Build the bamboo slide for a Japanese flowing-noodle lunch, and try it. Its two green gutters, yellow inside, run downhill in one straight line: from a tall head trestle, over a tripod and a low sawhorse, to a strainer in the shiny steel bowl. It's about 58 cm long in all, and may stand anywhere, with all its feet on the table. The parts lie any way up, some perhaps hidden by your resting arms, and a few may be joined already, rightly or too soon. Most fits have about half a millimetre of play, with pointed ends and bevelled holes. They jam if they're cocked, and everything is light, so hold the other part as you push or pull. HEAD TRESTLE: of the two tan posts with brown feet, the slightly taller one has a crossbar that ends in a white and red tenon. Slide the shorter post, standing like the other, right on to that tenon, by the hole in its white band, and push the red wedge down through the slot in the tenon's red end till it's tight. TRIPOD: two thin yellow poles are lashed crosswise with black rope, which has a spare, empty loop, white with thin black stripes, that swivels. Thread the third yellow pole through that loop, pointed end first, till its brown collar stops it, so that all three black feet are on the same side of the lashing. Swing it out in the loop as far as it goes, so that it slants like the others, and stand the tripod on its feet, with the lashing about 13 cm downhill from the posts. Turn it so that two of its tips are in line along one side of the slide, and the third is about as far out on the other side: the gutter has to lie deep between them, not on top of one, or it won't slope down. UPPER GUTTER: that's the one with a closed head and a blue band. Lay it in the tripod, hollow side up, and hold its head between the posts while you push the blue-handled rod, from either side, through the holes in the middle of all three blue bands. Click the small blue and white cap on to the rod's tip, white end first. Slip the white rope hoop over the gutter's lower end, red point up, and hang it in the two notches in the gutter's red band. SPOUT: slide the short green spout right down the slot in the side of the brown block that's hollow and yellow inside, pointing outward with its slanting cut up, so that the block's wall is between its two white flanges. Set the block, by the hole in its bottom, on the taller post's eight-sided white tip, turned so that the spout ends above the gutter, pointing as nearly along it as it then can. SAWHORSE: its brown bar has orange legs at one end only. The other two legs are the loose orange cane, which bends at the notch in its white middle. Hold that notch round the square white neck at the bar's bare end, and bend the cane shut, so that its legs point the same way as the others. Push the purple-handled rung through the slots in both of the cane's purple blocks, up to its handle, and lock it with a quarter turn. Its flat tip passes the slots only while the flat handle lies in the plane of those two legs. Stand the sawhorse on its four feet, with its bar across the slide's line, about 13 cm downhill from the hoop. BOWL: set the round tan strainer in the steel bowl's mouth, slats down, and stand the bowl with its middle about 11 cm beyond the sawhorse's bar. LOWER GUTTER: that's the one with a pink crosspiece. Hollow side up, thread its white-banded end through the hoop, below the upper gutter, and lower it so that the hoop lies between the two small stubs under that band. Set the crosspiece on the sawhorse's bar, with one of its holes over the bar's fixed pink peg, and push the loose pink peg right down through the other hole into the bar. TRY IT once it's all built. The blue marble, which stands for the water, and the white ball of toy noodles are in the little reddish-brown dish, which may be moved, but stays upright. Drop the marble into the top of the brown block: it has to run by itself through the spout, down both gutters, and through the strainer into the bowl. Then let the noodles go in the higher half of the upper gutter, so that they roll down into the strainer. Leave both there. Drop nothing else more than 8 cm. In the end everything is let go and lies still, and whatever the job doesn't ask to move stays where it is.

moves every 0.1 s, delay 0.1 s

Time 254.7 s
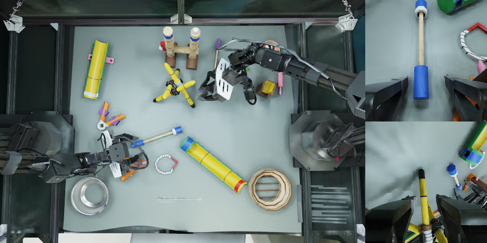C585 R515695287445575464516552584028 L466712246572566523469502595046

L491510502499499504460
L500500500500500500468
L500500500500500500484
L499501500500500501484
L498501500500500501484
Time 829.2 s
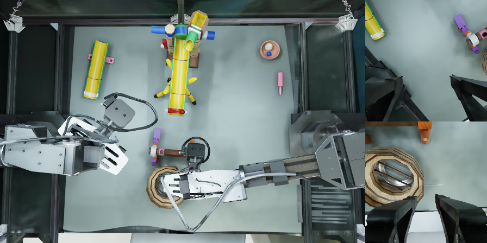C585 R509685213498598478400500507025 L454655254490599511420486558061

R521475507500493504500 L508509536493492510500
R527476507500491504500 L507510537492492510500
R532479507500490503500 L504511538492492509500
R535480509501490503500 L502512538491492507500
R536480509501490503500 L501512538490492507500
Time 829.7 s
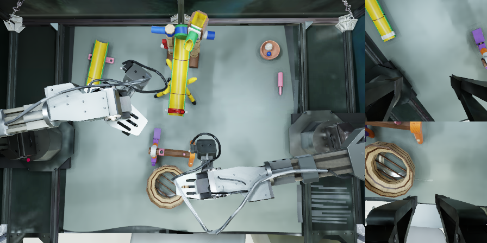C585 R519675215494597477400493494025 L457660270475597498417480551061

R526489506501493501500 L500508525493494504500
R526489506501493501500 L497509524493494503500
R530488507501491502500 L497511526492495503500
R535483509501489503500 L495514535490493504500
R526489506500493501500 L495509526493494503500
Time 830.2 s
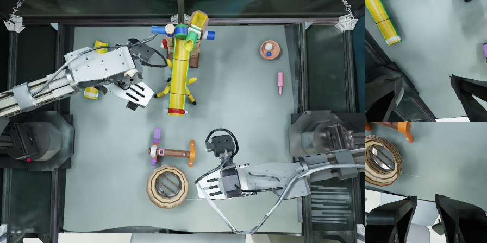C585 R532666218492597477403487479025 L456667284468593482413479545061

R526490506501493501500 L493510524493494502500
R530488506501491501500 L493512525492495501500
R536485507501489502500 L490516532490493501500
R525491506501493501500 L491510524493494501500
R525492506501493501500 L490510523493494500500
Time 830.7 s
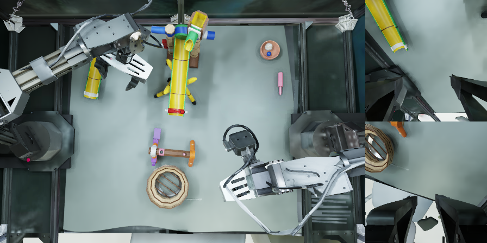C585 R542660221491597477407483469025 L453674295467589470411480541061

R530490506501491501500 L489512523492494499500
R536486507501489502500 L486517528490493500500
R525493505501492500500 L488510522493493500500
R524493505501492500500 L487510520493494499500
R529491506501491500500 L486512520492494497500
